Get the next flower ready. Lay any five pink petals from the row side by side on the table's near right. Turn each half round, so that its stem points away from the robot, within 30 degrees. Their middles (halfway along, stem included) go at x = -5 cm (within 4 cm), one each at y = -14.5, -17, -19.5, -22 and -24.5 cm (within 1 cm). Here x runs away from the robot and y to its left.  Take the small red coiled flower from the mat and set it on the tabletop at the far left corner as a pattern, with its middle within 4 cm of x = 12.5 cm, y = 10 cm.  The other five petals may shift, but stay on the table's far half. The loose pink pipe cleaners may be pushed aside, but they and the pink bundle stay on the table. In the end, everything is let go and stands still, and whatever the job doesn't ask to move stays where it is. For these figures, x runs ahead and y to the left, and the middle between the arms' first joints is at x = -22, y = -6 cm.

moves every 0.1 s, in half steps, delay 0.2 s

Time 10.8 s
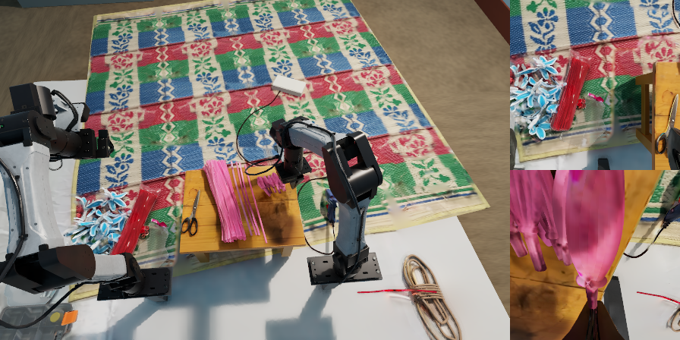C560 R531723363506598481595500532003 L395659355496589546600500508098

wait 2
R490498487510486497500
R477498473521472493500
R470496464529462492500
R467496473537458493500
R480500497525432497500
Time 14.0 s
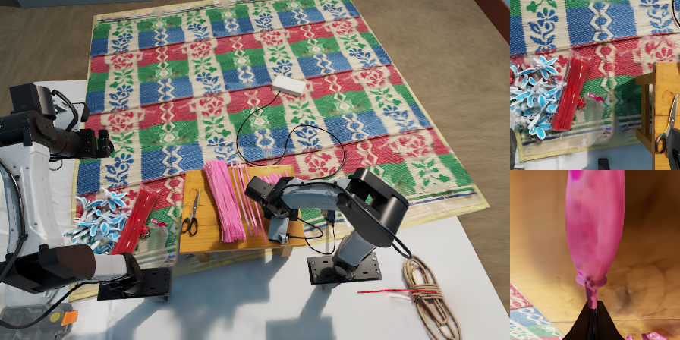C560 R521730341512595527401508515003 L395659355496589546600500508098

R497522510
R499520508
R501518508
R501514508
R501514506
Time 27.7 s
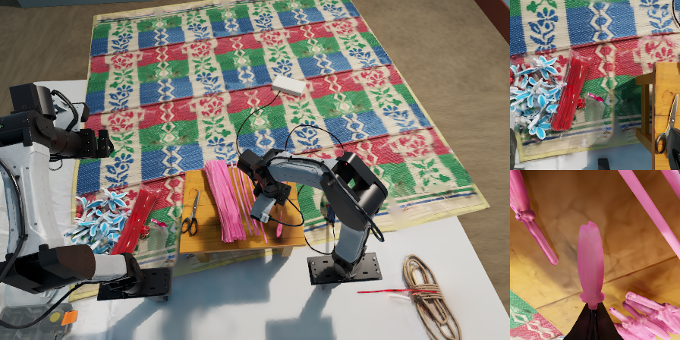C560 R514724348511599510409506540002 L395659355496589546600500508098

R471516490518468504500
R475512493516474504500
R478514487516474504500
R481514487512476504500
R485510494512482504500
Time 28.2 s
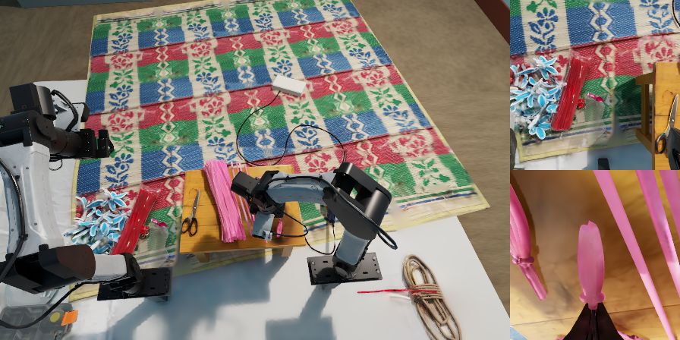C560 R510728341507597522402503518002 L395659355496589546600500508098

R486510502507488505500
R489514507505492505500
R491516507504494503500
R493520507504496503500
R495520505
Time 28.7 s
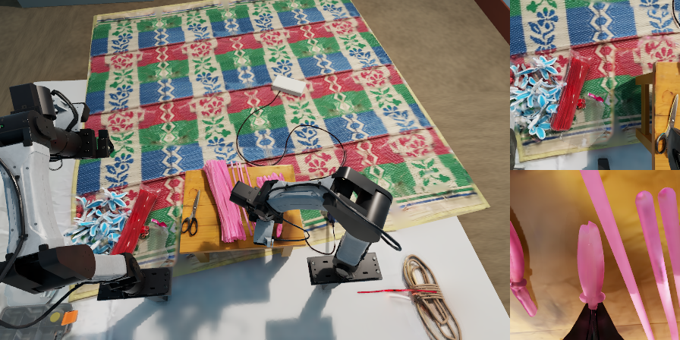C560 R508731339504596527401501510002 L395659355496589546600500508098

R497518504
R498516502
R498514502
R500514502
R500514500
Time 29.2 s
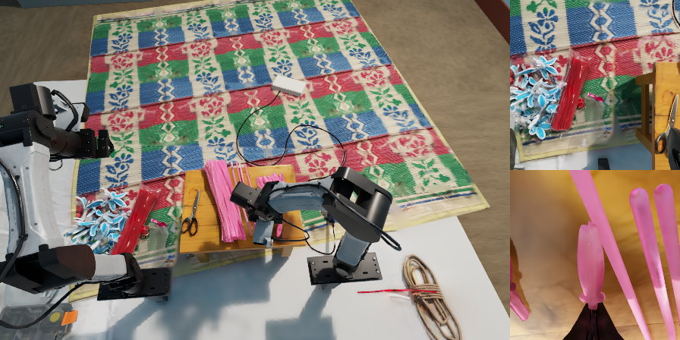C560 R507731339502596528400499510002 L395659355496589546600500508098

R502514500
R502510500
R502508498
hold
hold
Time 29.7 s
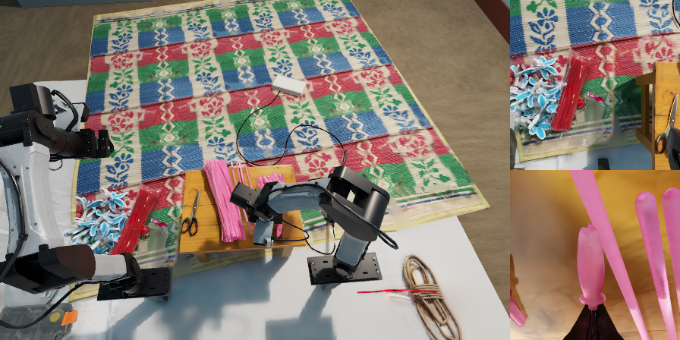C560 R507733339503596528400500508002 L395659355496589546600500508098

hold
hold
hold
hold
hold
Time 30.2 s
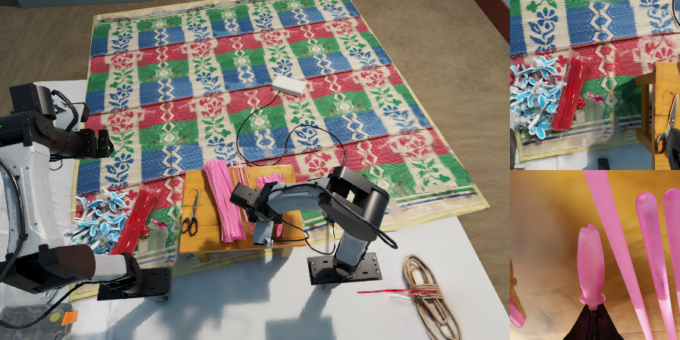C560 R507733340503596529400500508002 L395659355496589546600500508098

hold
hold
hold
hold
hold
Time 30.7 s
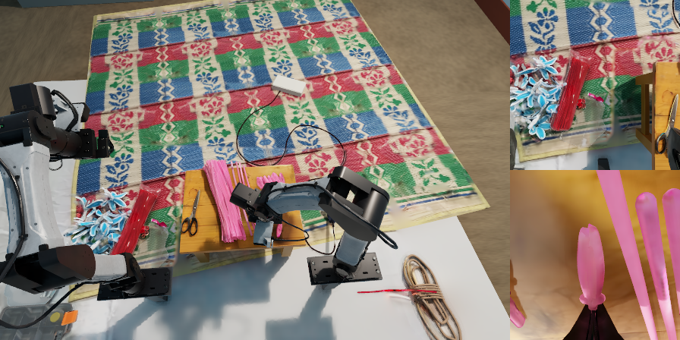C560 R507733340503596529400500508002 L395659355496589546600500508098

hold
hold
hold
hold
hold
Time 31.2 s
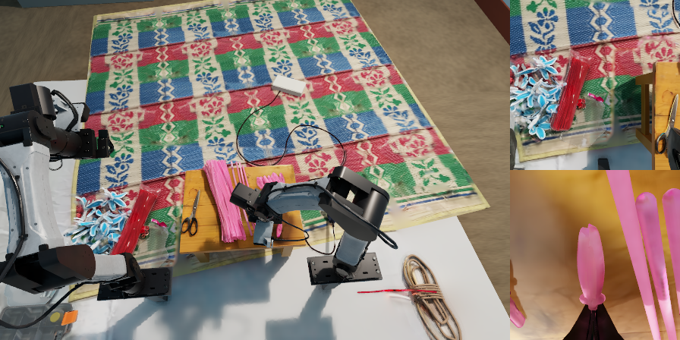C560 R507733340503596529400500508002 L395659355496589546600500508098

hold
hold
hold
hold
hold
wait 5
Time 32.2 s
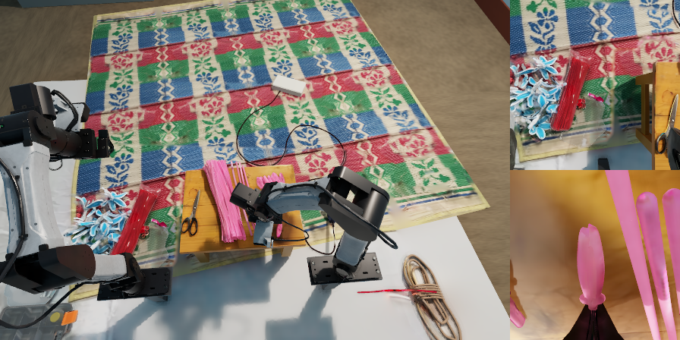C560 R507733340503596529400500508002 L395659355496589546600500508098

hold
hold
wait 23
R502500500498500500514
R502500500498500500510
R500500500498500500505
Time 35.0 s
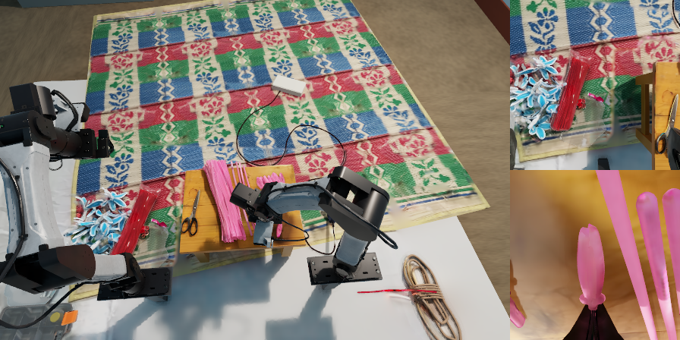C560 R507733340503596529400500508004 L395659355496589546600500508098

hold
hold
hold
hold
R498486498
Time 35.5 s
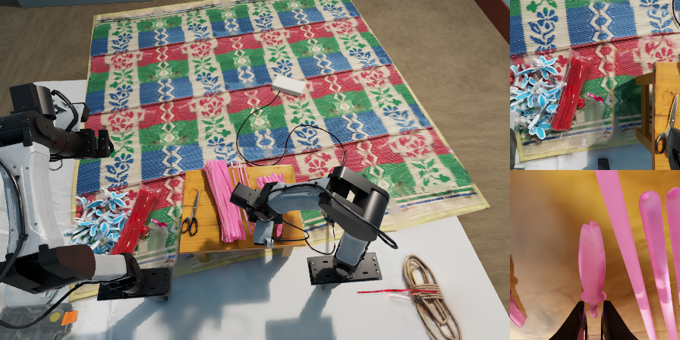C560 R508733340503596529400501508013 L395659355496589546600500508098

R498472498
R505462511490514499500
R510452528484528498500
R515450542480542499500
R525458540474548497500
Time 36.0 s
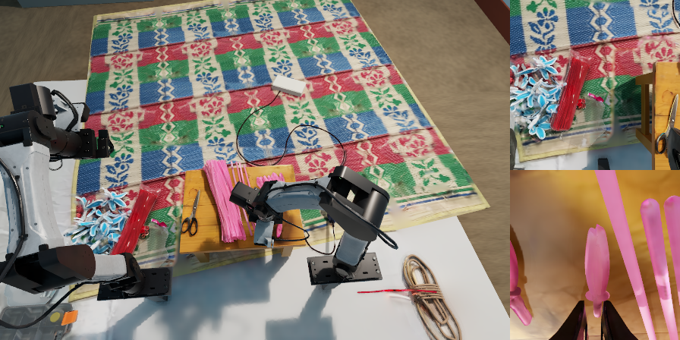C560 R508731339504597525400502510013 L395659355496589546600500508098

R533472528471548494500
R535478523469548494500
R527482510482580500500
R518484498496614503500
R509484491507640505500
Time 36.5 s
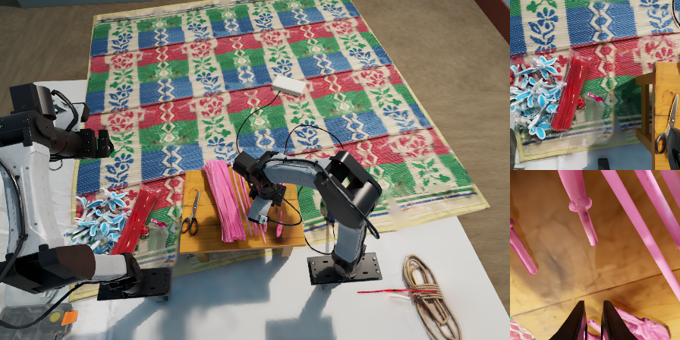C560 R511726350509599508408506538013 L395659355496589546600500508098

R503484494513654506500
R500484500517662506500
R498484502519668507500
R497484504519670507500
R497484504521670507500
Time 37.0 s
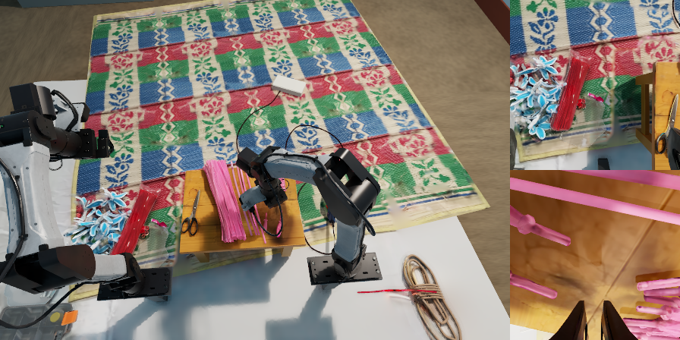C560 R513726350511599503464502593013 L395659355496589546600500508098

R497484506521670507500
R495484505521672507500
R506486519508640501500
R514488532496610499500
R519492541486580498500
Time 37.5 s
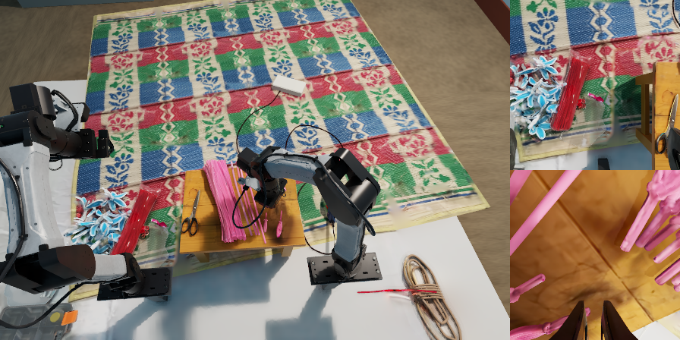C560 R514726350512599502557492582013 L395659355496589546600500508098

R523494537484562498500
R519492525484546498500
R514492516488534500500
R510490513490528501500
R510490515492524501500
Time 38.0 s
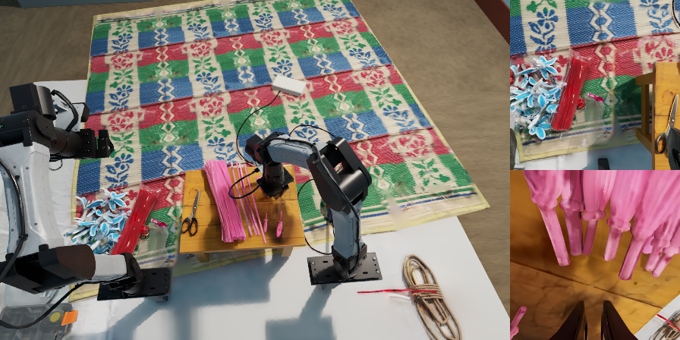C560 R518728356511599487587497549013 L395659355496589546600500508098

R510490517492522499500
R510492519494520499500
R510492515494518499500
R507490511498514498500
R503486508500510498500
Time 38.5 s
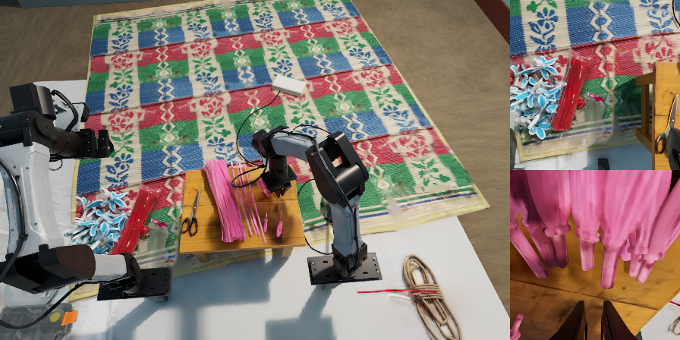C560 R520729358508597478593501538013 L395659355496589546600500508098

R501484508502508498500
R501484510502506498500
R501486510502506498500
R501488508
R503494504
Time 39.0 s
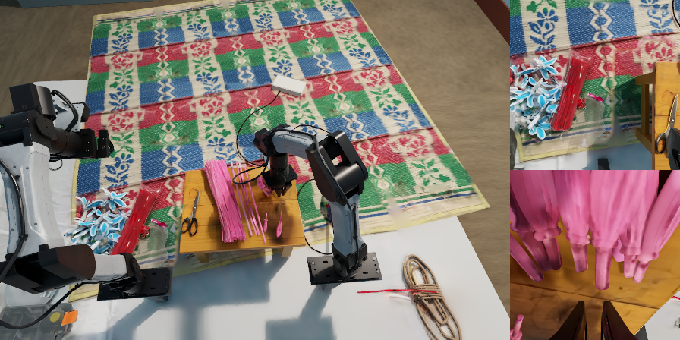C560 R521729358507597477594502534013 L395659355496589546600500508098

R504496501
R504498503
hold
hold
hold
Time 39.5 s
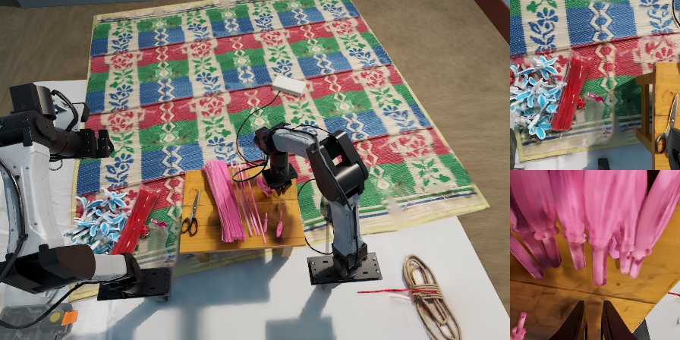C560 R521728359507597476595501532012 L395659355496589546600500508098

hold
R499506508
R500514514498498500500
R502518518
R502522514
R503520506496496497500
R499518504496494497500
R499520504496494497500
R500524502494494497500
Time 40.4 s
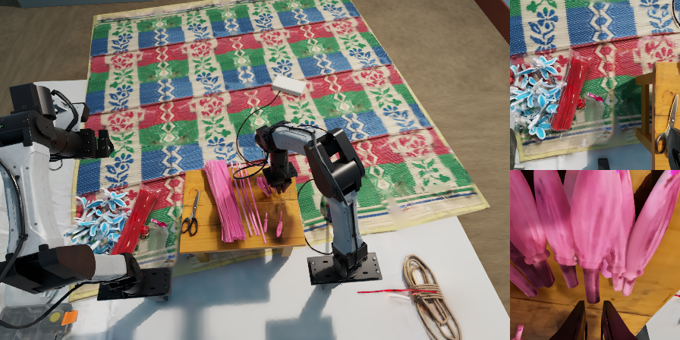C560 R521730361507597475595501531012 L395659355496589546600500508098

R502522498494496497500
R502516498496496497500
R502510498
R502506500
R502506500
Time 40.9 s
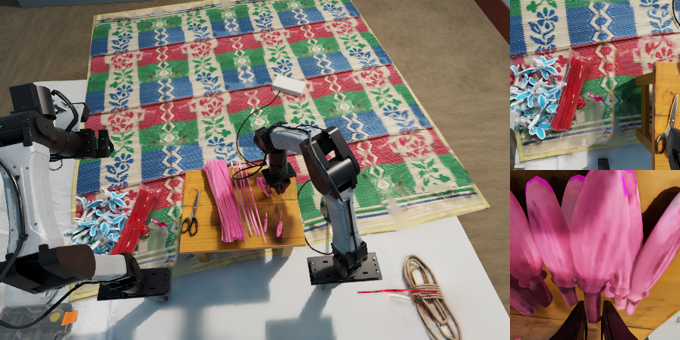C560 R521733362508596473595501531012 L395659355496589546600500508098

R502506500
R502506498
R502504498
R500504500
R500504500
hold
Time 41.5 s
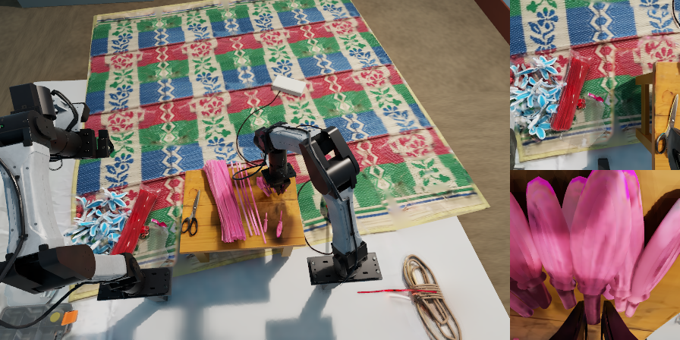C560 R521733362509596473595501532012 L395659355496589546600500508098

hold
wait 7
R500504500500500500495
R502504500500500500495
R498504500500500502495
R496504497500500502495
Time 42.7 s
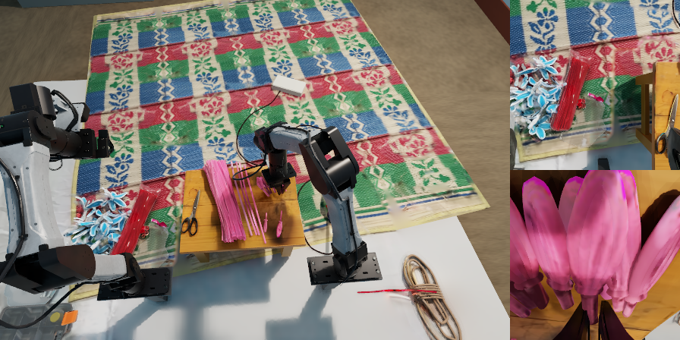C560 R521733362510596473594499533008 L395659355496589546600500508098

R494504497
R494504497
R494502499
R494504497
R494492497501500506508
R496482497505500509500
R497452494515502510500
R498424488524502513500
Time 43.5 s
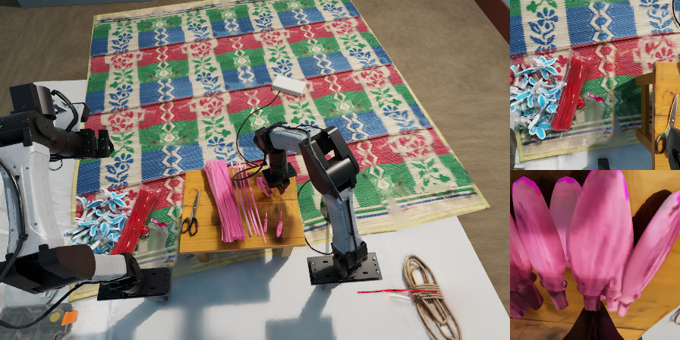C560 R522733362511596474594498533002 L395659355496589546600500508098

R497426492523502511500
R492438501519502511500
R490464501511502506500
R495478495506502503500
R495478495506502503500
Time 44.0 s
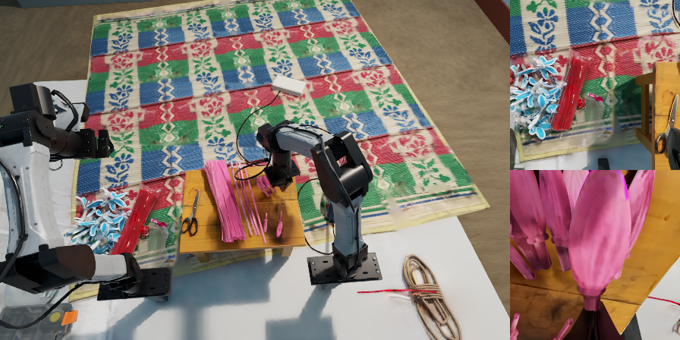C560 R522726362506598482594500534002 L395659355496589546600500508098

R497478496506502503500
R497480496506502503500
R496482499
R498488500
hold
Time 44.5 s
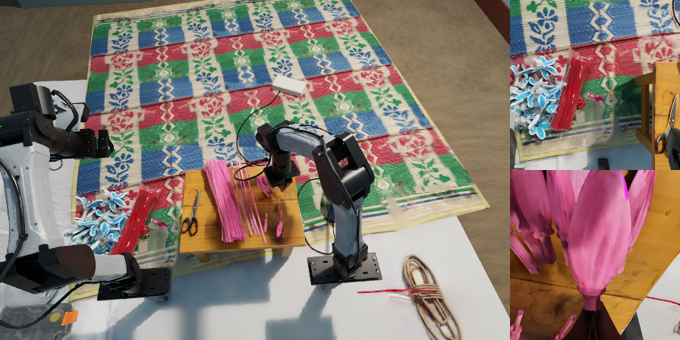C560 R522724361506598483594500533002 L395659355496589546600500508098

hold
hold
R504498482507486495500
R507498465516472488500
R508496455524462485500
R507494463530456484500
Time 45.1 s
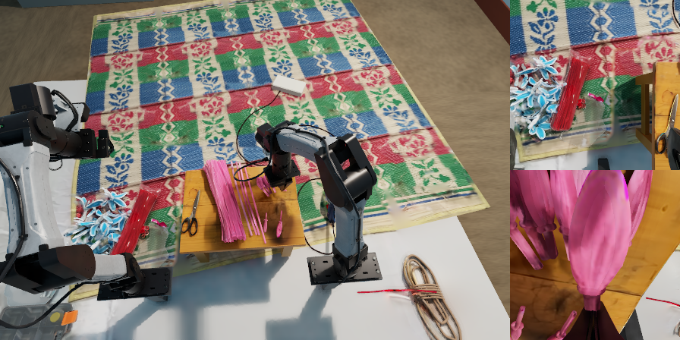C560 R522723359507599485594498535002 L395659355496589546600500508098

R506496489517428492500
R503500508504400497500
R499504520490378499500
R500506516484364498500
R502504512480358499500
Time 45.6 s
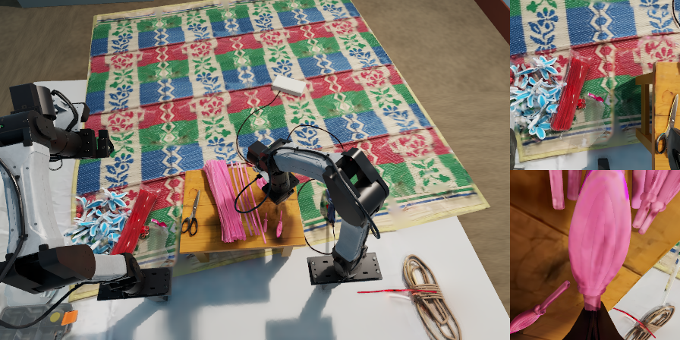C560 R523722351516599499572489568002 L395659355496589546600500508098

R501506510478354499500
R501506508476350499500
R499506506476350499500
R499504506476350499500
R499506504474350499500
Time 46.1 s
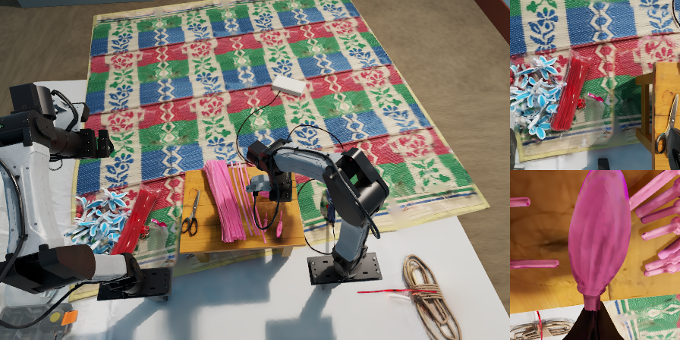C560 R522722352516599501498499600002 L395659355496589546600500508098

R501506504474350499500
R501506504474348499500
R508508489489376491500
R513512476504402484500
R519520464516424482500
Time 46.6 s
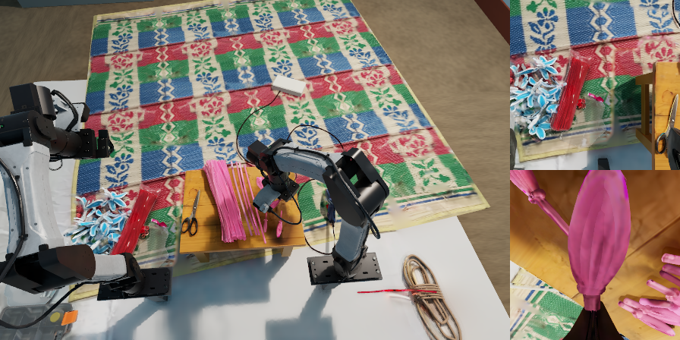C560 R521722351516599501423512562002 L395659355496589546600500508098

R516522470522438483500
R509518491520460488500
R508520501519468490500
R505520505519474494500
R508522497517474492500
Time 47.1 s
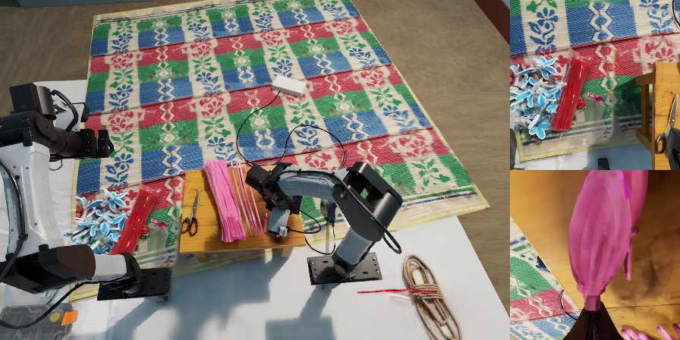C560 R525726343522596517405518525002 L395659355496589546600500508098

R506518497515476494500
R499510504513482496500
R499510508508488497500
R497512510504492499500
R499518508
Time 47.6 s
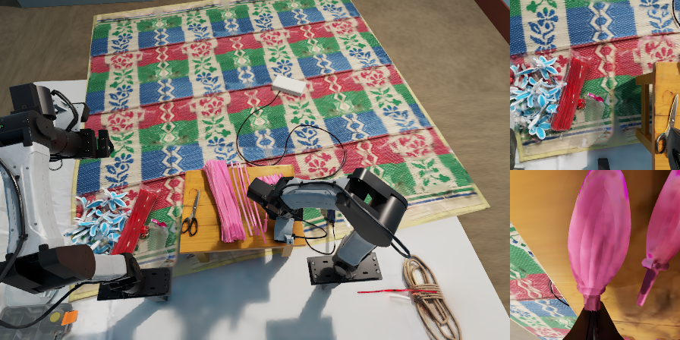C560 R527730341523593528403519515002 L395659355496589546600500508098

R501522504
R501522504
R504518503
R504516503499498494500
R506514501497498494500
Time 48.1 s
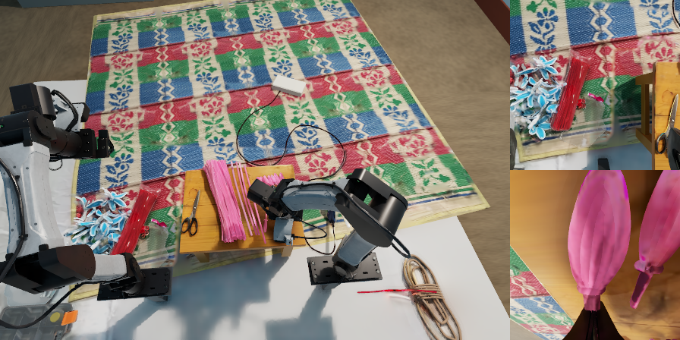C560 R526731342520593531402517514002 L395659355496589546600500508098

R508514499497498494500
R508514499497498494500
R506512499497498494500
R506508501
R504502501
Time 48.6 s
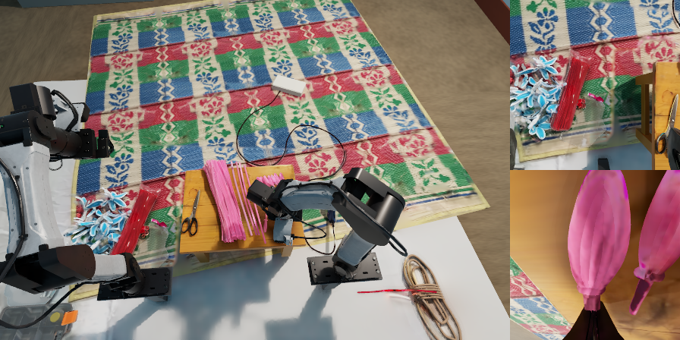C560 R527732342521593530403518514002 L395659355496589546600500508098

hold
hold
R500500500500500500514
R500500500500500500509
hold
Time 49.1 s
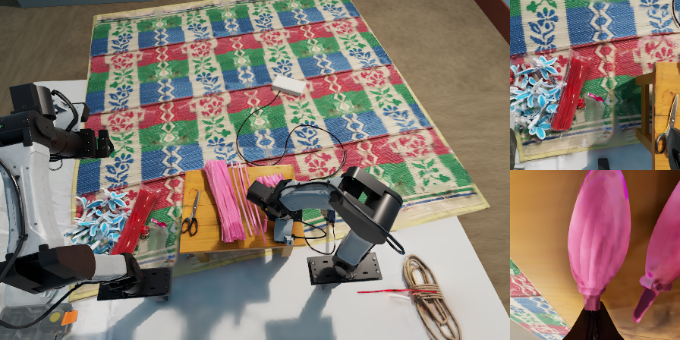C560 R527733342523593530403520513005 L395659355496589546600500508098

R496502497
R496502497
R498502498
R498502498
R498488498
R498474498
R489464507491514505500
R478454515483528510500
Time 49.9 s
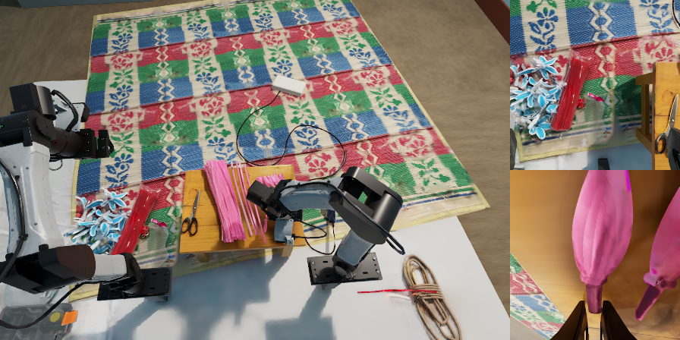C560 R527733342523592531403520513012 L395659355496589546600500508098

R470452526478540513500
R477464523474546511500
R486480512469548506500
R491486509467550506500
R496488501483582508500
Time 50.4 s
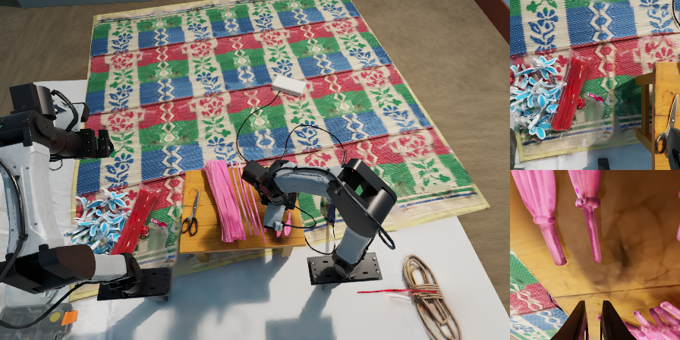C560 R521726348519597518405514528012 L395659355496589546600500508098

R501490492501616508500
R506490485515642506500
R506492487522656505500
R503492492528664504500
R501492496530668504500
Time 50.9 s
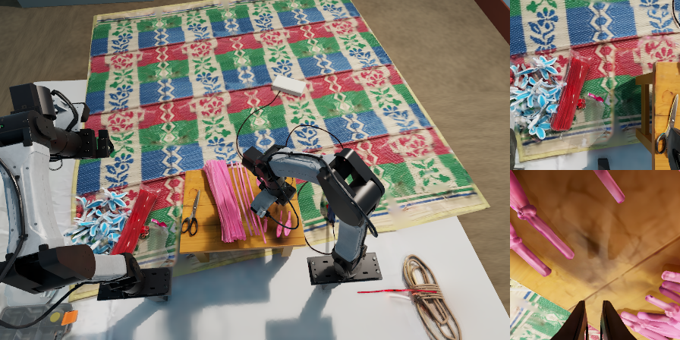C560 R520725350518598504434510574012 L395659355496589546600500508098

R500492498530672504500
R502492500532672504500
R500492500532672504500
R498492500534672504500
R490494513516642504500
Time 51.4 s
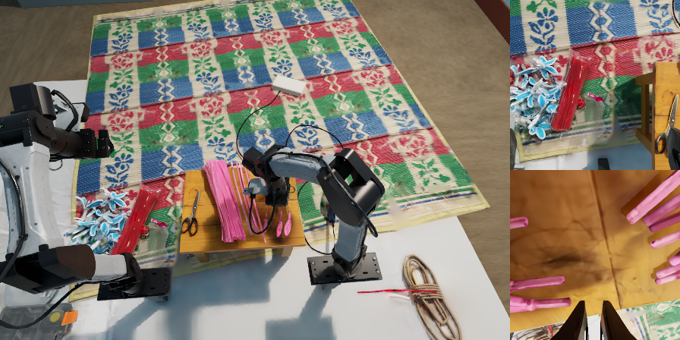C560 R521725350519598503524492597012 L395659355496589546600500508098

R484496526499610506500
R481500536487582508500
R483500536483564508500
R485498522483548506500
R488498515485536506500
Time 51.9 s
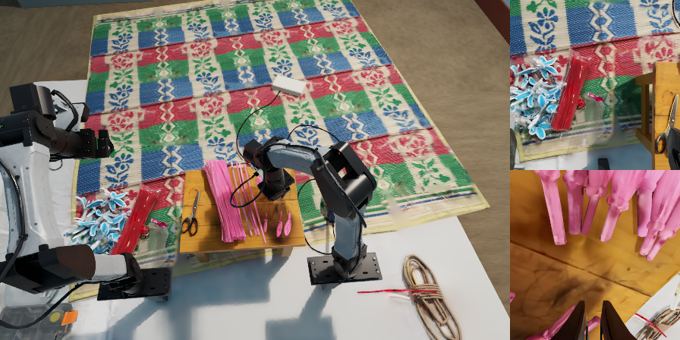C560 R520726355516599494583490555012 L395659355496589546600500508098

R491498511487528504500
R494498511487526504500
R494498515488524502500
R494498517490522503500
R494496513492520503500
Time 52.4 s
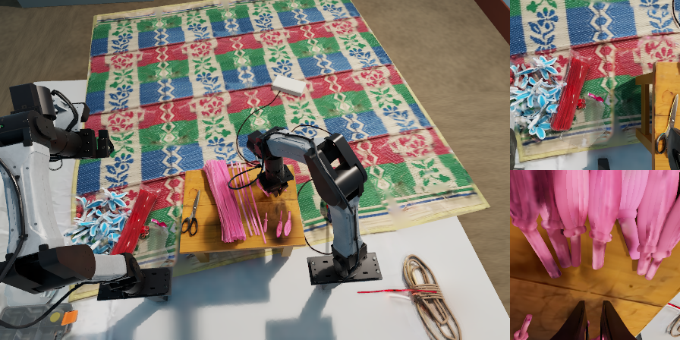C560 R518728358510598482592498538012 L395659355496589546600500508098

R497494508494514501500
R497492504496510499500
R500492502498506500500
R499492504498506498500
R501492504500506498500
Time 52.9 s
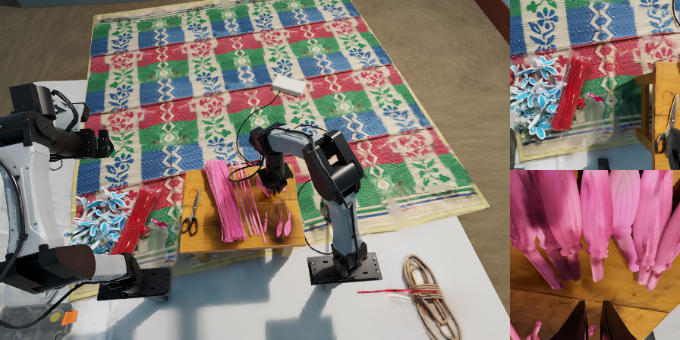C560 R517728360506597477595501532012 L395659355496589546600500508098

R501494504
R502498502
hold
hold
hold
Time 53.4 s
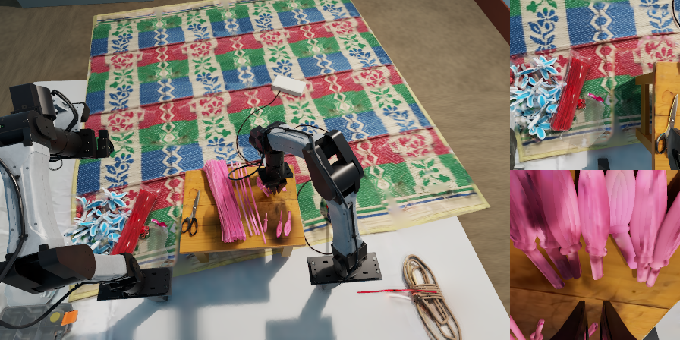C560 R517728360506597477596501529012 L395659355496589546600500508098

hold
R501506510500496500500
R502512518498494502500
R501518520498492502500
R502520516496490501500
R501514508498490502500
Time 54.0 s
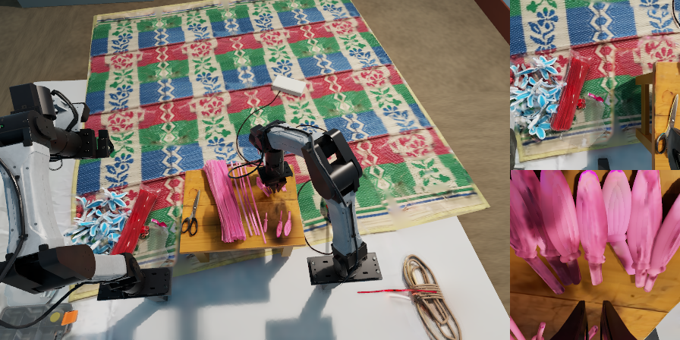C560 R517728362506597477596501528012 L395659355496589546600500508098

R499510506498492500500
R499512504498492500500
R500516502496494499500
R500520500494494497500
R502518498496496497500
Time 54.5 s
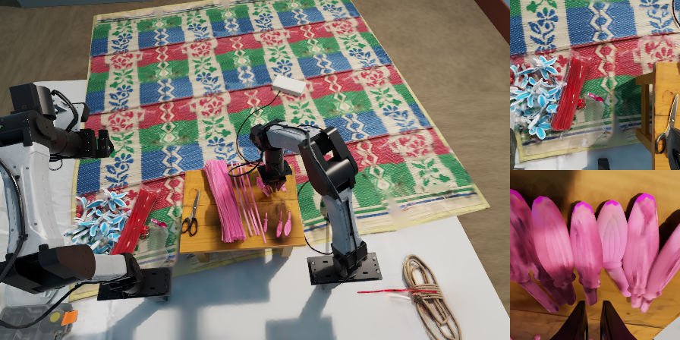C560 R517731364506597475595501530012 L395659355496589546600500508098

R500510500
R500506498
R500504498
R500504498
R500504498
R500504498
R500504498
R500504498
R500504498
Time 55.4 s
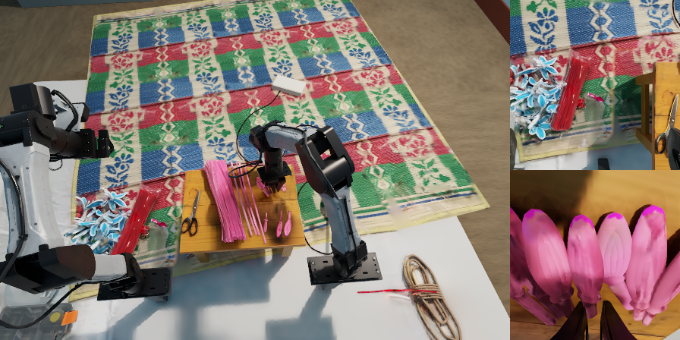C560 R517733364508596473595501531012 L395659355496589546600500508098

R500504498
R500504500
R500504500
R500504500
R500504500
